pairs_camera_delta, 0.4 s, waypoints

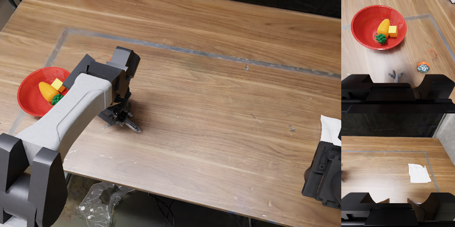R 286 124 548, 16 -30 94, 98 19 -10, 52. L -162 -12 814, -41 7 91, 52 -80 30, 48. Camera 751, 0 -46 -89

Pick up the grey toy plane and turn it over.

R: position x=+0 y=+0 z=+0 grip=+1 | L: position x=-1 y=+4 z=+5 rotation rx=-1.0 ry=+0.4 rz=+1.0 grip=-1
